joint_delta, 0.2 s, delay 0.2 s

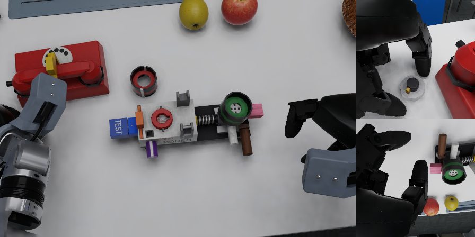R joints 6 -33 -10 -22 -31 -2 41, 230 -174 125, -10 36 -93, 92 39 5, 32, tips 4 63 128, 2 103 123, -41 42 60. L joints -28 36 -24 33 -11 50 33, 342 283 13, 27 -24 -93, -66 -75 0, 48, tips 3 -55 120, -1 -117 127, -40 -49 61. Camera 54 30 776, 34 -3 -94, -8 -100 0

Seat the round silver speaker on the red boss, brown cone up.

R500500500500500500500506t500501500i500499500m500500500 L500502496500500498496470t502492499i502507499m500500500
